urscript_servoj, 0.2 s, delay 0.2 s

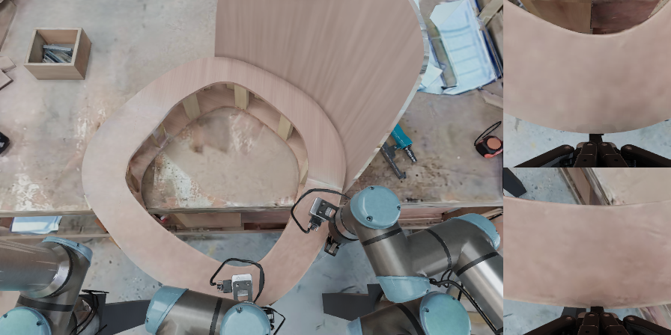R joints 107 -120 140 -109 -90 -223, 203 -247 144, -1 0 -100, 87 -50 0, 0. L joints -14 -89 118 -118 -91 -286, 18 -17 146, -1 0 -100, 4 -100 0, 0. Camera 80 -16 999, 34 -3 -94, -3 -100 2
servoj([1.8754, -2.0925, 2.4383, -1.9082, -1.5725, -3.8860]) # right
rq_move(255) # right
servoj([-0.2419, -1.5520, 2.0538, -2.0681, -1.5801, -4.9950]) # left
rq_move(255) # left

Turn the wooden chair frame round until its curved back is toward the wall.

servoj([1.8758, -2.0498, 2.4149, -1.9322, -1.5717, -3.8854]) # right
servoj([-0.2146, -1.5617, 2.0628, -2.0658, -1.5725, -4.9713]) # left
